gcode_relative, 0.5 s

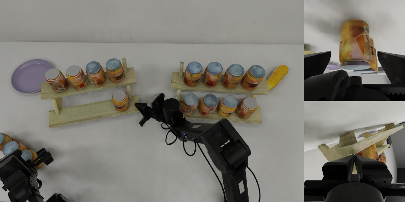R 410 64 56, 46 85 -25, -80 52 30, 0. L 159 447 72, 50 46 -74, -67 74 1, 84. Camera -10 -17 892, 47 2 -88, 2 -100 -1

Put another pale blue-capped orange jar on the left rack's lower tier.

T1 G91 G1 X-0.2 Y-0.1 Z0.2 A0.2 B-0.1 C0.3 S0.0
T2 G91 G1 X8.4 Y7.7 Z-12.4 A0.4 B-0.2 C-0.3 S45.1
